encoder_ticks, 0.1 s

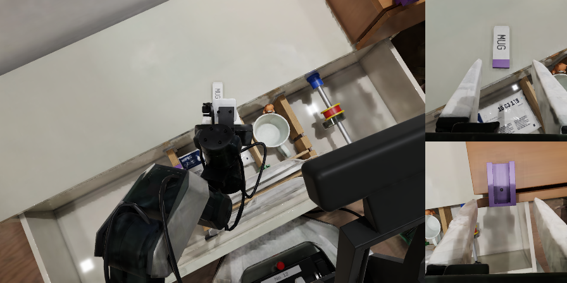R joints -13 84 -78 17 10 -4, 449 -387 233, 51 -3 -86, -8 -100 -1, 56. L joints -41 123 -56 -69 24 14, 425 25 61, 75 -31 -58, -39 -92 0, 48. Camera 251 119 762, 17 -7 -98, -40 -92 0
1899,3009,1162,2243,2158,2002,56,1586,3450,1407,1266,2323,2206,48

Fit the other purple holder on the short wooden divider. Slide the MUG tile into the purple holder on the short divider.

1908,3050,1162,2213,2157,1990,56,1609,3491,1355,1282,2297,2208,50
